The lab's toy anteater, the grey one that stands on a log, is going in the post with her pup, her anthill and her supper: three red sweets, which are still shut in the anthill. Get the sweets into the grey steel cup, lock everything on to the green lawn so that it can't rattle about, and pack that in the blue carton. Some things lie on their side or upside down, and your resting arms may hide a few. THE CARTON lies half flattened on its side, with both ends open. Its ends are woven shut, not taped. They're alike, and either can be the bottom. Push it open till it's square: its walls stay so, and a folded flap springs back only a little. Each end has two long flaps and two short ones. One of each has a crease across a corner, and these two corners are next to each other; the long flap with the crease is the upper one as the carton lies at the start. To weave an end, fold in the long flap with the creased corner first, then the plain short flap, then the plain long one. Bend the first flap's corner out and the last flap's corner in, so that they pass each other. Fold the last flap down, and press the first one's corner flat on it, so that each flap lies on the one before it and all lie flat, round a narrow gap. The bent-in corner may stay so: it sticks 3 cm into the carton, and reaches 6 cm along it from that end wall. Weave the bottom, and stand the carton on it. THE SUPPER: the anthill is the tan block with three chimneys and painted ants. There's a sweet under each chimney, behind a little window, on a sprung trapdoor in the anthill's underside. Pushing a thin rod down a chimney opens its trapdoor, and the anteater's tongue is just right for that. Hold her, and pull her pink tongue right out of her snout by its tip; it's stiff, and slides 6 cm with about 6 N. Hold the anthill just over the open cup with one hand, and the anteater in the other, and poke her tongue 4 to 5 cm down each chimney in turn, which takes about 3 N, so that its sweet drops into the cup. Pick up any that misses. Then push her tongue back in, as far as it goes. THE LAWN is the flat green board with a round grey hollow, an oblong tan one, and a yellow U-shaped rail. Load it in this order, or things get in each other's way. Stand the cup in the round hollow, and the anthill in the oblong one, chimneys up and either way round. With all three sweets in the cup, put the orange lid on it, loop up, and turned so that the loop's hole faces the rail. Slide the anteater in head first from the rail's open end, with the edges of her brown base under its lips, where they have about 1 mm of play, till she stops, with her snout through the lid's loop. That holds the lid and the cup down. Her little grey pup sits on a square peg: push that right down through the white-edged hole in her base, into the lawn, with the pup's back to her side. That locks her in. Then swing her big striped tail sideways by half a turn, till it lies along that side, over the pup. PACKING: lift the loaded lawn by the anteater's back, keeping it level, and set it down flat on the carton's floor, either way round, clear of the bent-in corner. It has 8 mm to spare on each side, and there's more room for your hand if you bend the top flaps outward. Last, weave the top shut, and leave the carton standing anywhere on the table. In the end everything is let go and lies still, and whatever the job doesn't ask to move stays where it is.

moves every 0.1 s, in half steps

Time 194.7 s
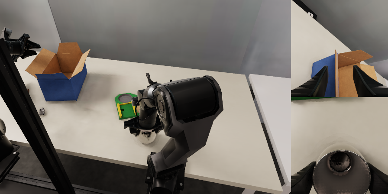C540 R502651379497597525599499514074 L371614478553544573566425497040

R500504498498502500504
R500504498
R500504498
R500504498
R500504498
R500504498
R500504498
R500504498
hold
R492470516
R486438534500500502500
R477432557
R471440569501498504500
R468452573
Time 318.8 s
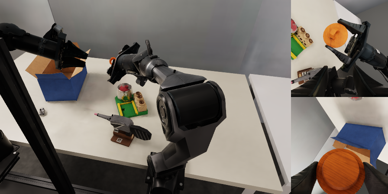C540 R472596415449542575445552434069 L451587402592540506539415466040

R463492447483492525500 L505500503
R475496463488494517500 L505500503
R480498468489494515500 L505500503
R482500469491494513500 L503500503
R480498470489494513500 L503500503
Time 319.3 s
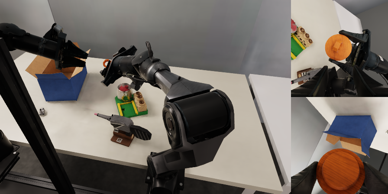C540 R467595408442541571443541429069 L451586402592539507539414466040

R483498473489496513500
R486498475490496511500
R486500477492496508500
R487502479494496508500
R489502480494496508500
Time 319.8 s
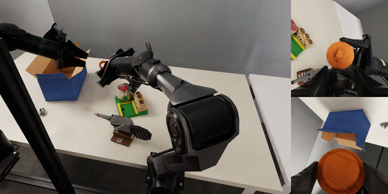C540 R465594404438541567442534426069 L451586402592539507539414466040

R490500482494496508500
R491500488495498505500
R494502491495500505500
R497502495
R499502496
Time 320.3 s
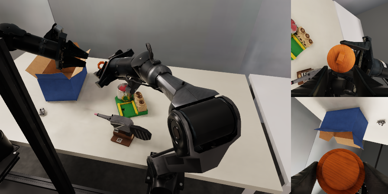C540 R464594403437540566442531425069 L451587402592540507539414467040

R499502496
R499502496
R499502496
R499504496
R499504496
R499504496
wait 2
R498502499493494504500 L510504500503504497500
R498502499485490508500 L520508499507508494500
R496500499480486511500 L527512500511510493500
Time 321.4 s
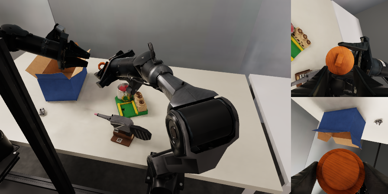C540 R464594402434542563443526422069 L453587402593537505537414465040

R494498499477484514500 L527516500511512493500
R494498501475484516500 L527518500509512494500
R496498501475484516500 L527518500509510494500
R497498503484488510500 L526518498505508497500
R497498503491494506500 L524516496
